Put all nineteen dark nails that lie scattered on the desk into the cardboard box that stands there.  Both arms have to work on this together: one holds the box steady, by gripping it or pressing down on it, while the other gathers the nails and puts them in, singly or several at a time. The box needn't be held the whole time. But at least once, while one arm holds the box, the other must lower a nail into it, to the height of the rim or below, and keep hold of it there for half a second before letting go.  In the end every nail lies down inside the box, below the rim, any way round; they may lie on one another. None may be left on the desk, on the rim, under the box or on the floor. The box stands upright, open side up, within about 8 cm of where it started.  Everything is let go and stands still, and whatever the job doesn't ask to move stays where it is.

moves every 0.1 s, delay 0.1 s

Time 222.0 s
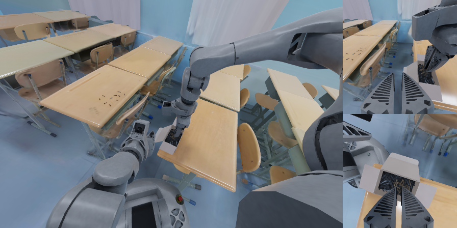C546 R529641347501600500509500600013e591517327 L494625338514560579598501481023e456601203 E482548

R497500499
R497500499
R498500499
hold
hold
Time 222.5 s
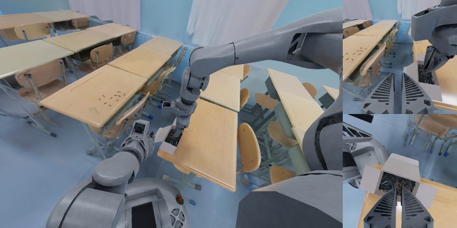C546 R528641347501600500509500600013e592517327 L494625338514560579598501481023e456601203 E482548

hold
R500495500
R500491500
R501480500
R501471501
R504468502e506473492
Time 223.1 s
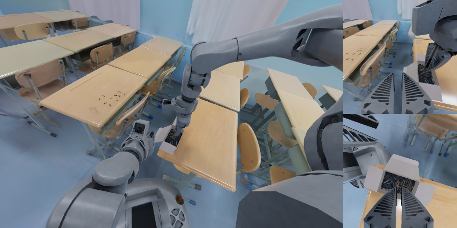C546 R528635346500600500508500600013e593513326 L494625338514560579598501481023e456601203 E482548

R508469501e508471490
R513473503
R518480501
R529489499
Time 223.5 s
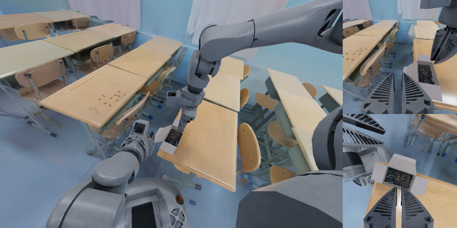C546 R533625345500600500508500600013e597506321 L494625338514560579598501481023e456601203 E482548

R534495498e530493474
R541497496e535496467
R541494499
R535493498
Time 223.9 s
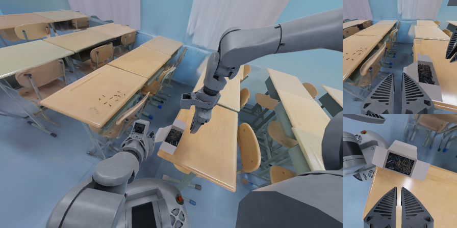C546 R552625343502600499508501600013e609505310 L494625338514560579598501481023e456601203 E482548

R527493499501501503500
R517494502
R508494504
R503496504
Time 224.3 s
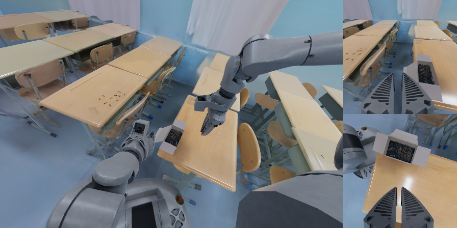C546 R561624341500600499509501600013e617507300 L494625338514560579598501481023e456601203 E482548

R499497503
hold
hold
hold
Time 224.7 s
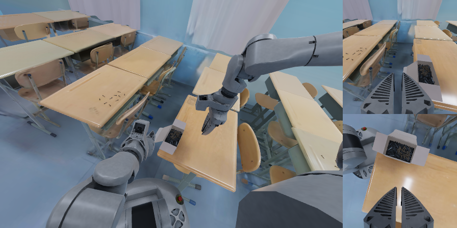C546 R561623342500600500509500600013e618507299 L494625338514560579598501481023e456601203 E482548

hold
hold
hold
hold
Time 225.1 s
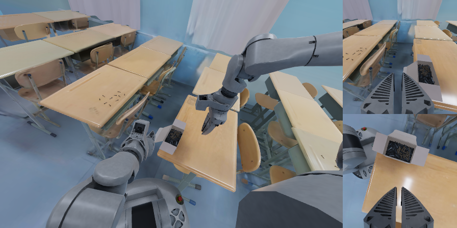C546 R560623342500600500509500600013e618507299 L494625338514560579598501481023e456601203 E482548

hold
hold
hold
hold
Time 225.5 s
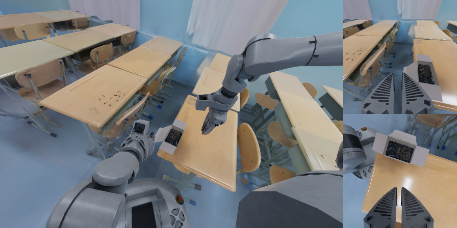C546 R560623342500600500509500600013e618507299 L494625338514560579598501481023e456601203 E482548

hold
hold
hold
hold
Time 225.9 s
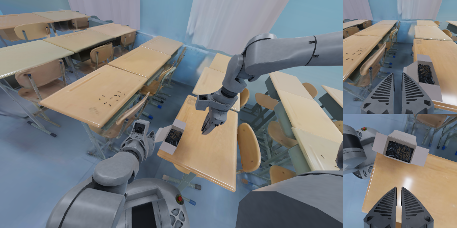C546 R560623342500600500509500600013e618507299 L494625338514560579598501481023e456601203 E482548

done
